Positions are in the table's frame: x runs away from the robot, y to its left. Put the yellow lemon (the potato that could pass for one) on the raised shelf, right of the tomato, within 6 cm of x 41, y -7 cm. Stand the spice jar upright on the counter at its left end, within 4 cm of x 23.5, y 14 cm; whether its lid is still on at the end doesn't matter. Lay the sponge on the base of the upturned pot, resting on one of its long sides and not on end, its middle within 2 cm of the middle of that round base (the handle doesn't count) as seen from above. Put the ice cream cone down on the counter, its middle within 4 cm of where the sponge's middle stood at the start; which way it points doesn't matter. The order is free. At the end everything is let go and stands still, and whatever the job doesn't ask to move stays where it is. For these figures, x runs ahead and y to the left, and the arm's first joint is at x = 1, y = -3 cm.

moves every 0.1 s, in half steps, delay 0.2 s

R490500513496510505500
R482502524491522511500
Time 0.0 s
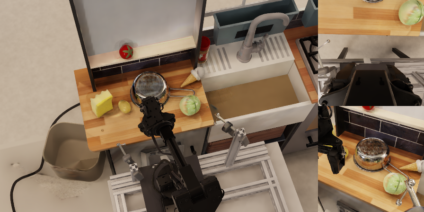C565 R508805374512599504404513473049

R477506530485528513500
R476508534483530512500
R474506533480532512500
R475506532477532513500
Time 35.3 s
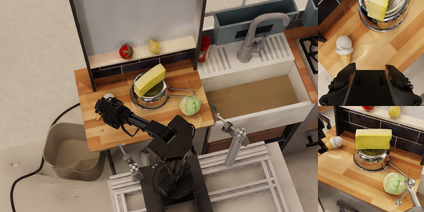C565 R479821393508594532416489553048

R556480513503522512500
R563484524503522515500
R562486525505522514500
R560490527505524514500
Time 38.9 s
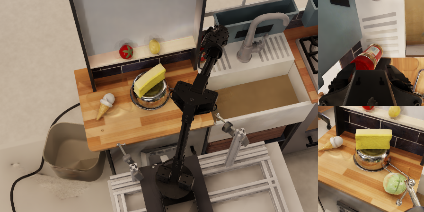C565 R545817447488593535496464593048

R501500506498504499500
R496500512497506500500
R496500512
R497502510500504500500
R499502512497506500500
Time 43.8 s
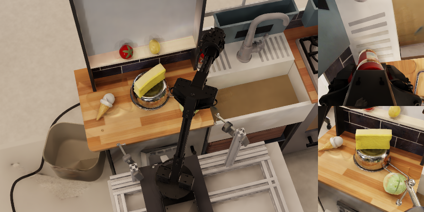C565 R545825447492596526504474597048

R499494502
R500496500
R500494500
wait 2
R499498502500500500481
R500500500500500500481
R500500500500500500484
R500500500500500500484
R500500500500500500484
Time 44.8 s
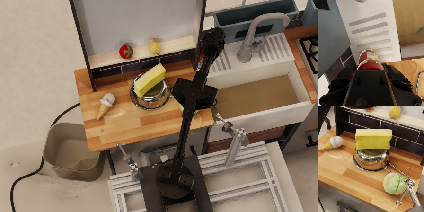C565 R545825447492596526504474596046

R510470487496502495490
R518440476493502489490
R510434465484500488490
R501434460478498486490
R496458472485498491490
R503476487492500497490
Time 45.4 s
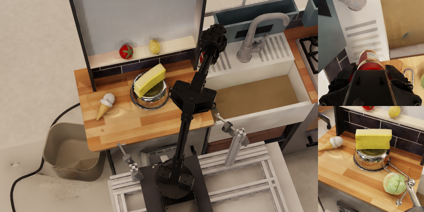C565 R547817441500599515501485599046

R500482490492500497490
R502484491494502495490
R498488496
R497488500
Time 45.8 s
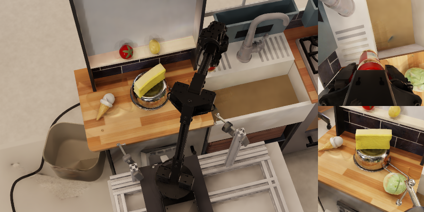C565 R548814436503600506501494600046

R499488502
R499490502
R496490502
R497490500
R497492500
R499494502
hold
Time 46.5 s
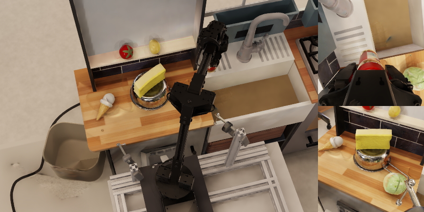C565 R548813436504600506501494600046

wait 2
R492490474496504502490
R481478447490508503490
R483478456494506501490
R475486460496506499490
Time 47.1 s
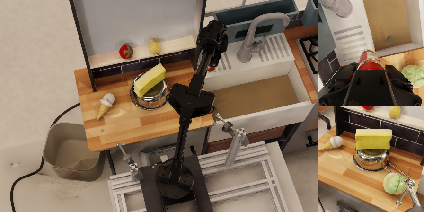C565 R547810433504600505503495600046

R462486451494508501490
R455482444496508502490
R473488466
R470496467497504500490
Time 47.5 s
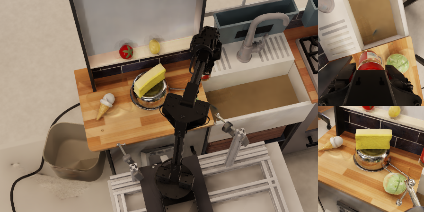C565 R541806424504600501509498600046

R456498456494506501490
R446492448496504499490
R467496467
R466504469497502500490
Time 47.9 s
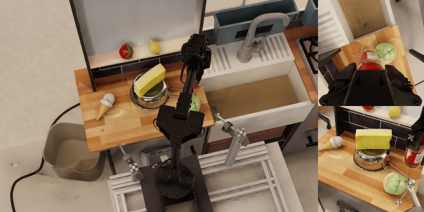C565 R533804416504600499514500599046

R454508462497506500490
R442506455497504500490
R465502473
R463508479499502502490
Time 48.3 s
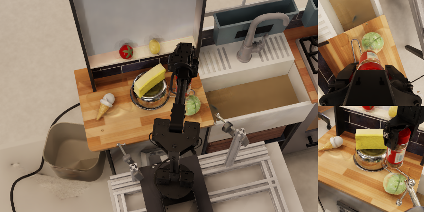C565 R524804408504600497518502598046

R445514473499504502490
R435514467500502503490
R460510476
R459512478500502503490
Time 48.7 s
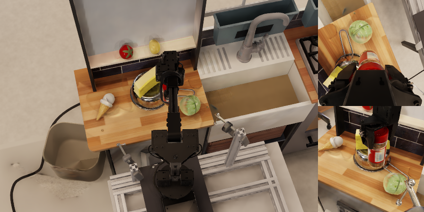C565 R515805403505600496521503598046

R444516474
R432518467496500502490
R460512479
R459514484
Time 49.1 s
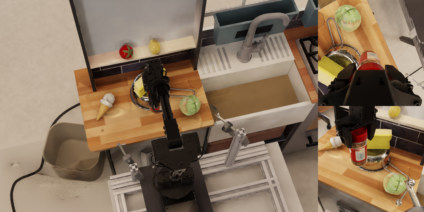C565 R505807398504600496523503597046

R443520479497502500490
R431524474496500499490
R457520484
R457516490
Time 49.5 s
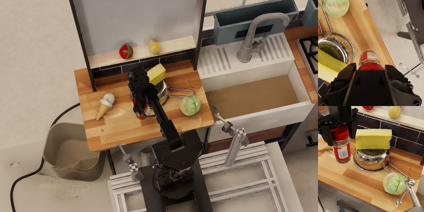C565 R494808394504600496525503597046

R440514489499502502490
R428516485
R451510492
R452516490
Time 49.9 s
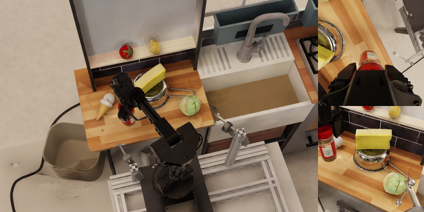C565 R484811390505600495525503597046

R438522485
R428524479
R455518486497500500490
R477534490
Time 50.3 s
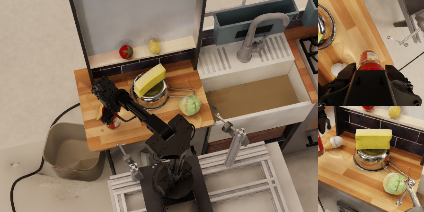C565 R472813388505600496525503597046

R486546489496502499490
R488548486492500497490
R491542485494500495490
R495532491
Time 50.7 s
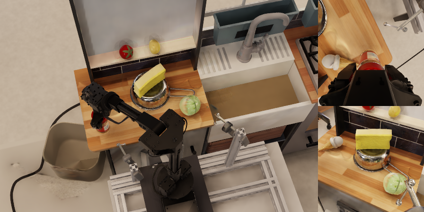C565 R466817387503600497525503597046

R499528494
R502526497
R502526497
R502520497
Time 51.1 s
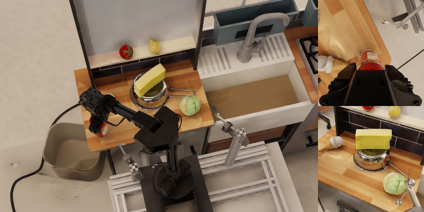C565 R465822386504600496525503597046

R504518495
R502518497
R502518497496500499514
R502512497
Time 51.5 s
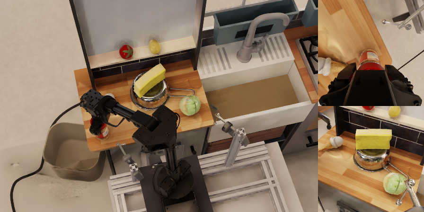C565 R465824386504600496525503597046

R501510496
R502510497
R502510497
R502510497
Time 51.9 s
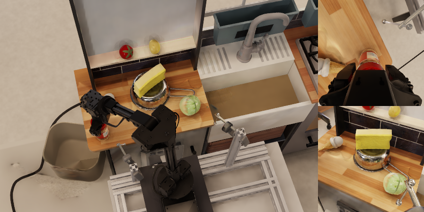C565 R465825386504600495525504597048

R500504500498502499500
R498498503502500501500
R498496503
hold
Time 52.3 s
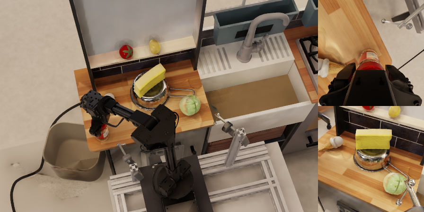C565 R465826385504600495526504597048

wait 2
R521486496498500496500
R543476493495500494500
R538446499500500500500
R529424505506502505500
R524414501506500505500
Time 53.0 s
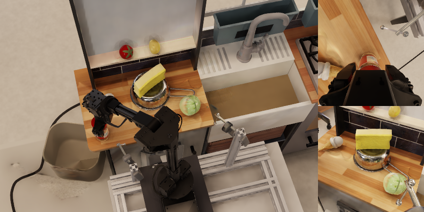C565 R468823385505600493525505597048

R528414496
R520428498
R514446498
R508472499
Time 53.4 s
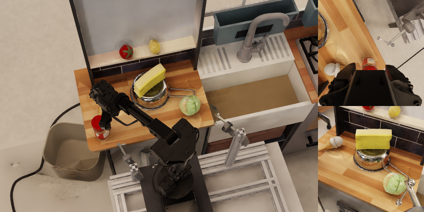C565 R474807383504600494526505596048

R504490501
R503496502
R503496502
R505496504
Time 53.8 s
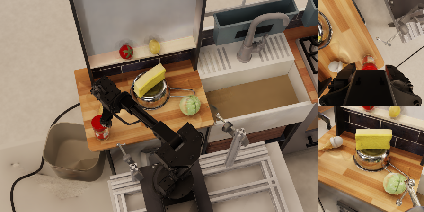C565 R475803383504600494526505596048

R504496501
R502496501
hold
hold
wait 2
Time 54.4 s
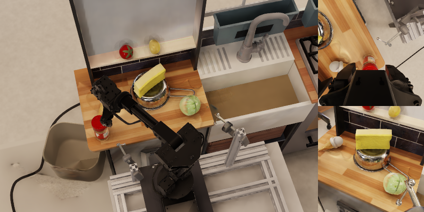C565 R475802383504600495526504597048

hold
hold
hold
hold
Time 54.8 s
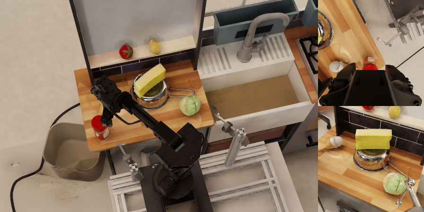C565 R475802383504600495526504597048

hold
hold
hold
hold
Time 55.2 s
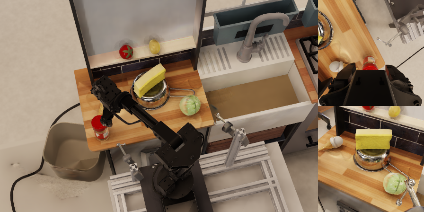C565 R475802383504600495526504597048

hold
hold
